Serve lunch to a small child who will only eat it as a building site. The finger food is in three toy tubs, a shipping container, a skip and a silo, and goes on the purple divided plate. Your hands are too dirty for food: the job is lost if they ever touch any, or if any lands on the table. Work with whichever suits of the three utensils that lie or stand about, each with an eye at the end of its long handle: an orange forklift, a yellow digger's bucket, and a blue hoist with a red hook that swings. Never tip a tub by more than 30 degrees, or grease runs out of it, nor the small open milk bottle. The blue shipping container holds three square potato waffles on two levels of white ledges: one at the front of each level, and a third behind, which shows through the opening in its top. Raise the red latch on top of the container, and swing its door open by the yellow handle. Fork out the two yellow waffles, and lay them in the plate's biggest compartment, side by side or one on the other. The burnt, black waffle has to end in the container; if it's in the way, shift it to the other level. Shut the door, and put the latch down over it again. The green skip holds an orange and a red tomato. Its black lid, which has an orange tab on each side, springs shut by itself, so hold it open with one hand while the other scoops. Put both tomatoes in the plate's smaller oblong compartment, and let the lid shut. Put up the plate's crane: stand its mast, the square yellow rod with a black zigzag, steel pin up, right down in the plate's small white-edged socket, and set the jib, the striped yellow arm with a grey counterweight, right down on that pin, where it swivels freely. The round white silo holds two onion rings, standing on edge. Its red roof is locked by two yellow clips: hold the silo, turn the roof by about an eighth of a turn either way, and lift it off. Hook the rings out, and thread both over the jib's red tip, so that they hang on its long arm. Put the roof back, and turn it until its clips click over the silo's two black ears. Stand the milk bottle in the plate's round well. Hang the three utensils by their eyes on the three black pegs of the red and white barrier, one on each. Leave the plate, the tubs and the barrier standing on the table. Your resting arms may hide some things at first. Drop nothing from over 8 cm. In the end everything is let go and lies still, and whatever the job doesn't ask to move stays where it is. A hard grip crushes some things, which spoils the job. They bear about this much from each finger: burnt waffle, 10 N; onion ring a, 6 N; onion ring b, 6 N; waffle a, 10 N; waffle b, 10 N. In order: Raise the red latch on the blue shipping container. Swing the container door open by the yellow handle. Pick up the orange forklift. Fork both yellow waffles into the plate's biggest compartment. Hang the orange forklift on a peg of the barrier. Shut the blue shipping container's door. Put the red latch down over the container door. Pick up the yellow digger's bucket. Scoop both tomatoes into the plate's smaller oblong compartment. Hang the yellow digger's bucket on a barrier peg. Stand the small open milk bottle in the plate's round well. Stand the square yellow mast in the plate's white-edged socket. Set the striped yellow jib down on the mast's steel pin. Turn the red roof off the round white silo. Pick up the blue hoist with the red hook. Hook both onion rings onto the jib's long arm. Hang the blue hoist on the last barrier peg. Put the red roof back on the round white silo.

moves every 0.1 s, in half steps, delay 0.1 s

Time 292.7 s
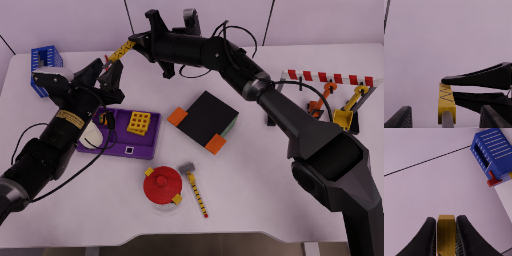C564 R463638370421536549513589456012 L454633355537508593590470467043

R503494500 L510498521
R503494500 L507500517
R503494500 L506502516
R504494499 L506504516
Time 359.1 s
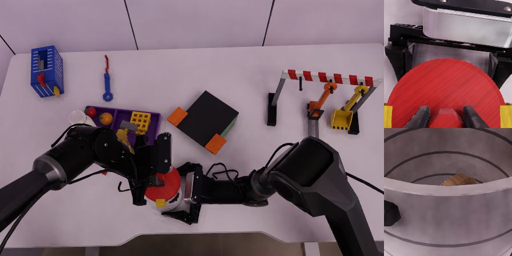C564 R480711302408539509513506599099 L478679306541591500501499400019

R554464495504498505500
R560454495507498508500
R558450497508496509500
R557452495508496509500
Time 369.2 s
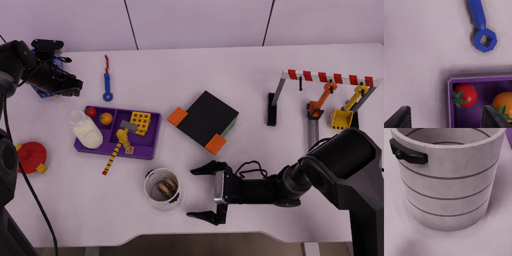C564 R494704301407536509512505599099 L417686373510596527599493487044

L553546552500472506500
L547544547501476504500
L538536544504480505500
L533528540505484503500
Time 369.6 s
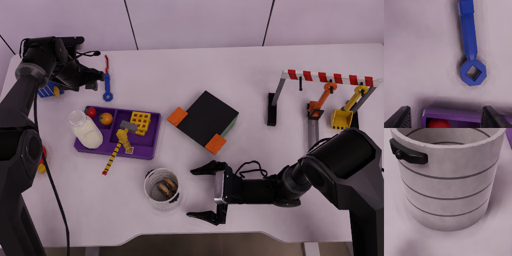C564 R494704301407536509512505599099 L423692378504596526600495500044

L527522534505488503500
L524518530505490503500
L521516527505492503500
L518514524507494502500
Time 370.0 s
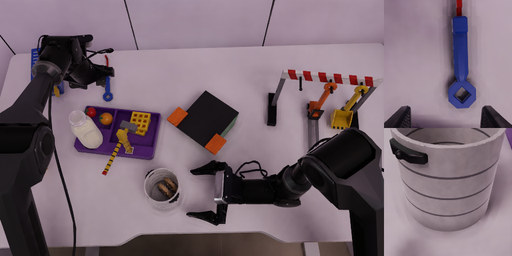C564 R494704301407536509512505599099 L426695382500596527600497508044

L518514521506496500500
L518514521506496500500
L520514523504496502500
L517512520504498502500
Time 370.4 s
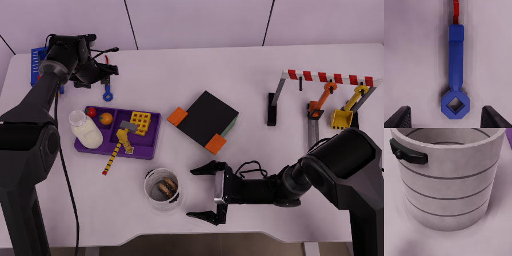C564 R494704301407536509512505599099 L428696384499596528599498511044

L515510514
L509508508
L508506506
L508506506
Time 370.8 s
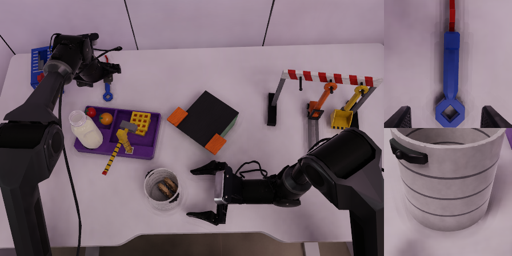C564 R494704301407536509512505599099 L428697385499596529599498512044

L508506506
L508506506
L508506506
L508506506
L508506506
L508506506
L505502506
L504500505
L501498504
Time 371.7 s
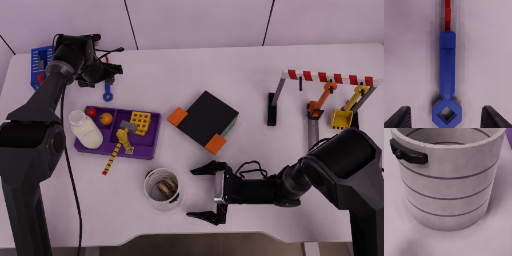C564 R494704301407536509512505599099 L429697385499596528599498511044

L501498504
L501498504
L501498504
L501498504
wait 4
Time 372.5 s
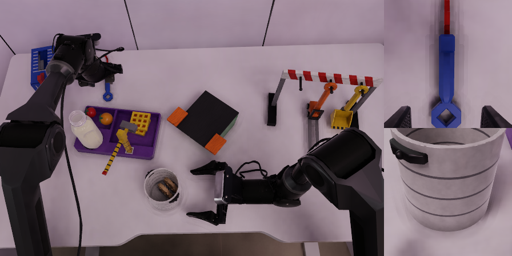C564 R494704301407536509512505599099 L429697386499596529599498511044

hold
L500520506
L499538511
L501536510
L499536508
L498532510
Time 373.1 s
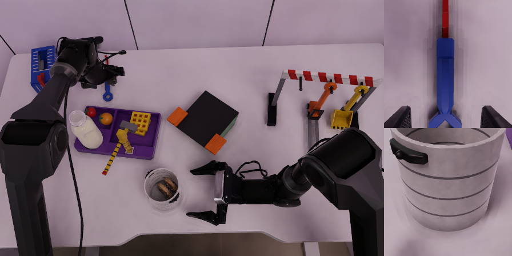C564 R494704301407536509512505599099 L430703387499596529599498511044

L498528513
L497522508
L497518505
L495516504
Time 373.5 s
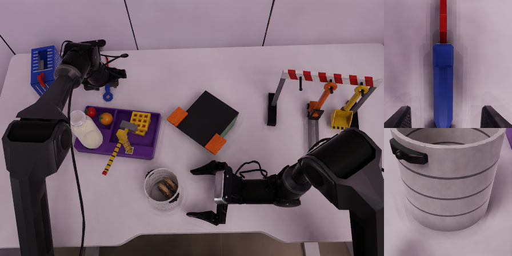C564 R494704301407536509512505599099 L430707389499596529599498511044

L495516504
L494516505
L495516507
L495516507
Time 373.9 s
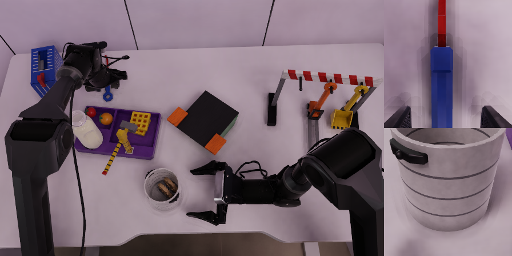C564 R494704301407536509512505599099 L430710390499596529599498511044

L494512502
L493506501
L493502501501498502460
L494502500501498502460
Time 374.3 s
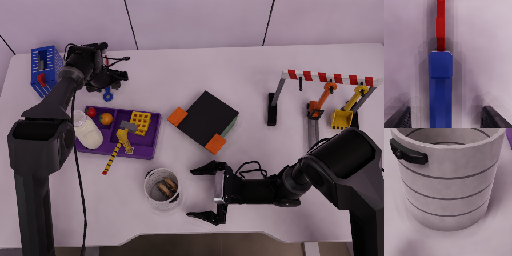C564 R494704301407536509512505599099 L430711390499595530599498511029

L494502500500498500471
L496504495500500500488
L496504495499500498488
L496504495499500498488
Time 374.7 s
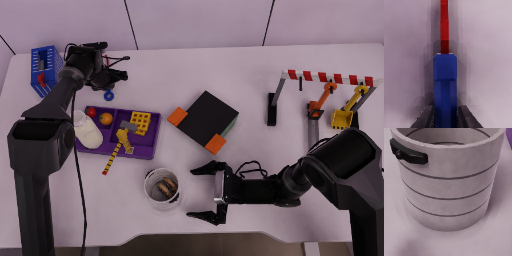C564 R494704301407536509512505599099 L430711391498595531599498511013

L496504493
L495504494
L495504494
L496504493
L496504493
L495504494
L496504493
L496504493
L496504493
L496504493
L496504493
L495504494
L495504494
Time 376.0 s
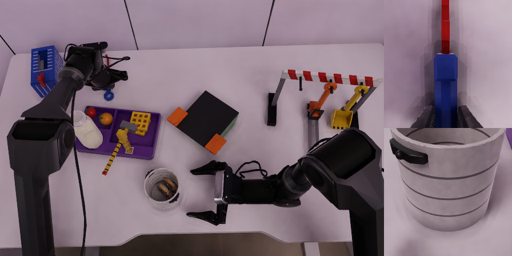C564 R494704301407536509512505599099 L430711391498595531599498511013

L498504494
L499504493
L500504494
L499504496
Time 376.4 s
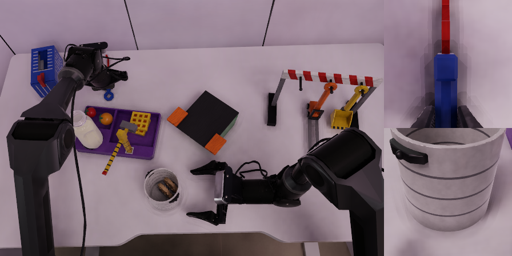C564 R494704301407536509512505599099 L430711391498595531599498510013

L498504494
L498504494
L499504496
L499504496
L499504496
L499504496
L499504496
L499502496
R513480502512502495492 L500476494
R522460504521502490492 L499450493
R535444507531504484485 L516428478497502497490
R545440509535508480485 L532408470502506493490
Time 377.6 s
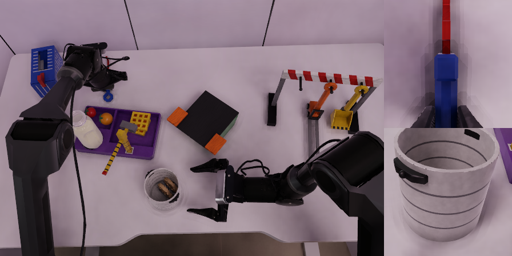C564 R496695302408537514511490599083 L430705388499596528599498511013

R549438510540510479485 L549402452504510489490
R550438512541512480485 L568410435504514486490
R550438512541512480485 L580416425505518485490
R550438512539512481485 L584418423507518483490
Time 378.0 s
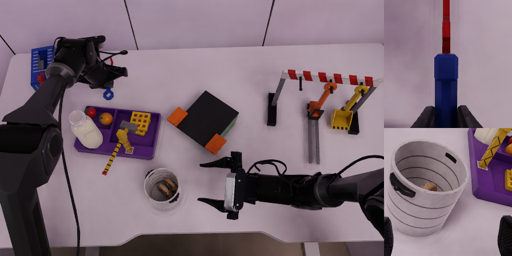C564 R502684304412540526513467594063 L438693378507596528599491505013

R550438512539514481485 L584418429511518482490
R552438513538514483489 L581418432512518484490
R547444512535514485495 L575428440512518484490
R543452510531514486500 L569438445512516487490
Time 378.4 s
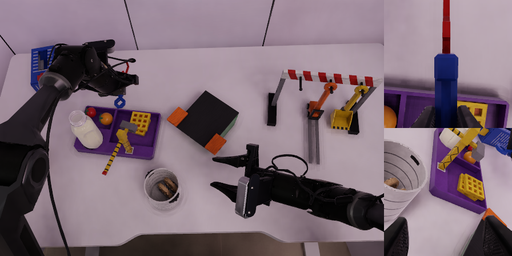C564 R509671306416537540513443581047 L450680366519593531598482495013

R539460508525514489500 L561448452512514487490
R536460508522514489500 L558452451512514487490
R536458508522514489500 L560452450511516485490
R536456508523514490500 L560452450511516485490
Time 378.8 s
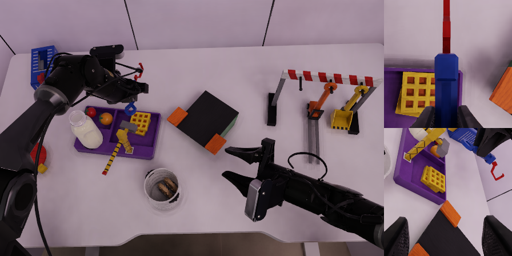C564 R515661308421533552515429569047 L459673356528590532596475487013

R536452511523514490500 L561452449511516485490
R535448512523514490500 L563454447512516487490
R533446514522514492500 L562456446512516487490
R525442523526512488500 L563456445511518485490
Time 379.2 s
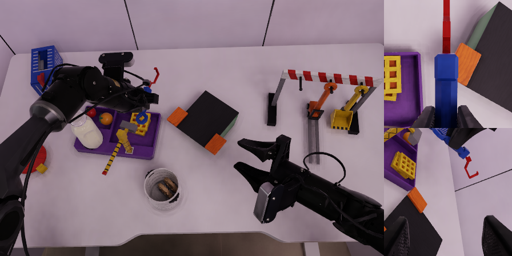C564 R521652309426529561515418556047 L469667347537587533592469477013

R519440531530510482500 L563456445512518484490
R512456526522508486500 L548464461511514488490
R496472532521500482500 L528476481509508492490
R482482543521494476500 L513486497506502495490
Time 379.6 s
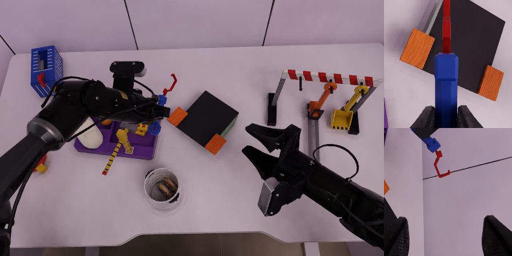C564 R523643313430524567509409541047 L476662339545583532588464469013

R463496551523484469500 L507490502
R452512558521478466500 L507490502
R442526556519472470500 L505488503
R438534554517470471500 L505488503
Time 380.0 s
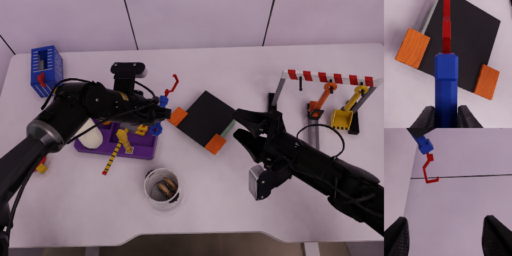C564 R516643322427528562488405529047 L477663339546583533588464469013

R456524538511478482500 L505488503
R455526540512476484500 L505488503
R449528545512472484500 L505488503
R459524536509478486500 L505490503
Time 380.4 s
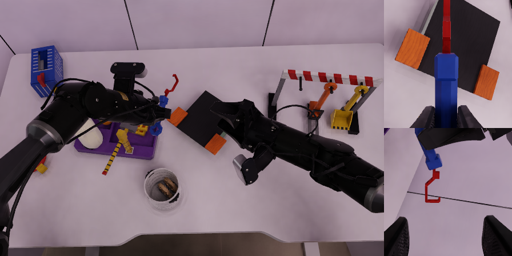C564 R507647330421531553474405518047 L477662339546582533588464469013

R459526536511478488500 L504494502
R459526538511476488500 L504496502
R467522532511480491500
R471522528509482492500
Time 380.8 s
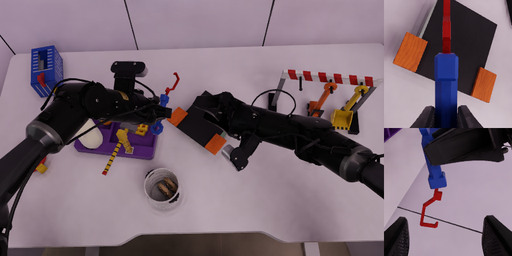C564 R500650335416534543466406506047 L477662339546582534588464468013

R473520527508484493500
R474518528508484493500
R480516523506488495500
R485516519505490496500
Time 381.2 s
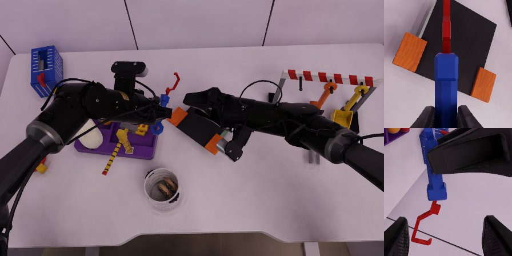C564 R496652339413534536462407497047 L477662339546582534588464468013

R486514518505492496500
R487514519503492497500
R489514518503494497500
R489514518503494497500
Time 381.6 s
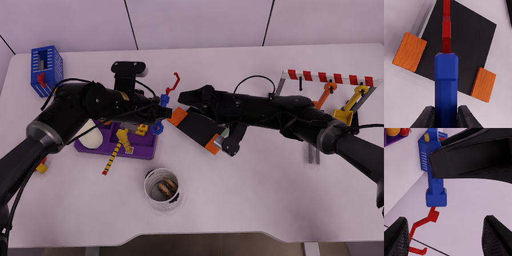C564 R493653341412534533461408493047 L477662339546582534588464468013

R489514518505494496500
R492512515
R496510511
R499508508
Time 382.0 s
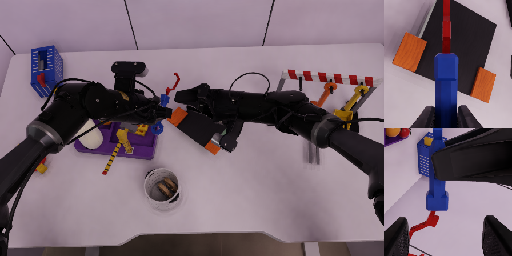C564 R492654342412535531460409489047 L477661339546582534588464468013

R501508507
R501508507
R501506507
R500504506
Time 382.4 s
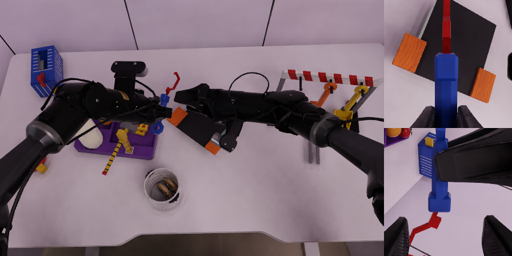C564 R492654342412535531460409489047 L478661340546582534588464468013

R500504506
R501504504
R501506504
R501506504
R501506504
R501506504
R501506504
R501504504
R501502504
R501500504
R501500504
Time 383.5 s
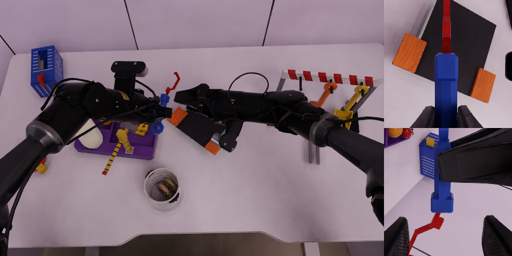C564 R492655343412535531460409489047 L478661340546582534588464468013

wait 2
R481506511
R465512515
R459516517502500499500
R461514513
R468512512
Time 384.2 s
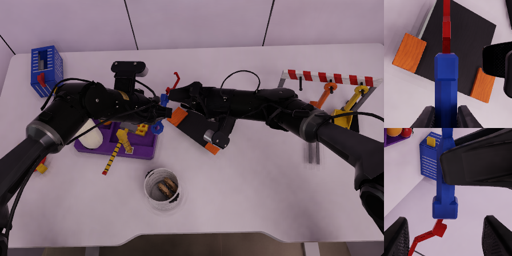C564 R486658346412536531459409489047 L478661340546582534588464468013

R472508511
R475506508
R484502506
R486502505
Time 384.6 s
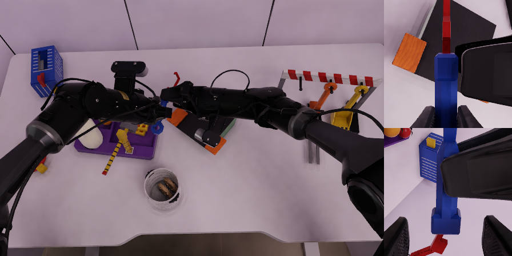C564 R483659347412536531459409489047 L478661340546582534588464468013

R486504505
R483504505
R481504506
R487502503
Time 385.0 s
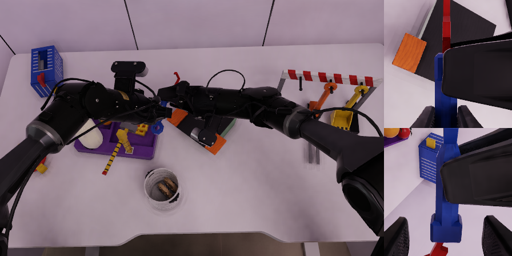C564 R481660348412536531459409489047 L478661340546582534588464468013

R491500502
R496500501502502499460
R496500501502502499460
R497500500500502500468
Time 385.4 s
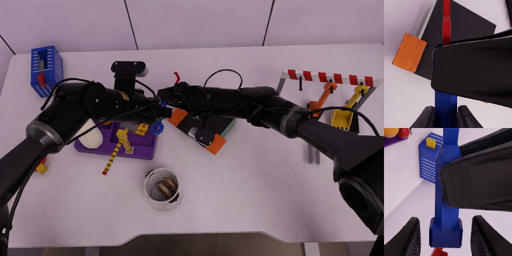C564 R481660348412536531459410488020 L478661340546582534588464468013

R496498498500502500481
R496498498500502500481
R496498498500502500481
R496500498
R496498498
R496498498
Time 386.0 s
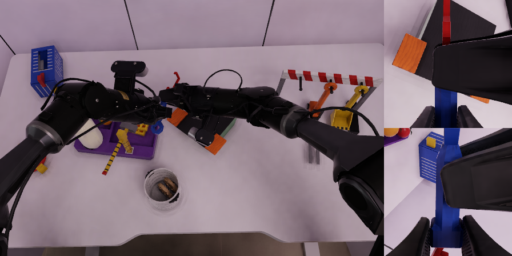C564 R481660348412536531459410488020 L477661340546582534587464468013

R496500498
R496500498
R496500498
R496500498
R496500498
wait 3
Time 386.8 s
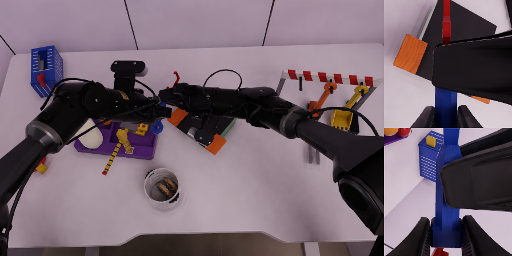C564 R480660348412536532459410489020 L477661340546582534588464468013

hold
hold
L500500497498500501523
L500500497500500500523
L488478489500500500517
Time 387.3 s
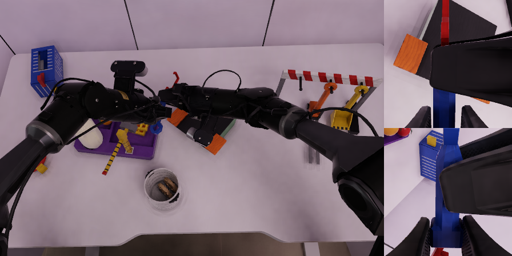C564 R480660348413536532458410489020 L478661339546582534587464468033

R505498503 L470458481
R505498503 L459444475
R504498502 L452442473503500503500
R504498502 L455456476510502505500
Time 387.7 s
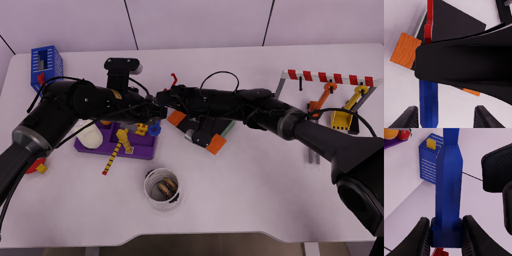C564 R479660347412536532458410488020 L475652336548580535587463466035

R504498502 L459470477517504507500
R504498502 L463482479519506507500
R504498502 L462490480521506508500
L463490485521504508505
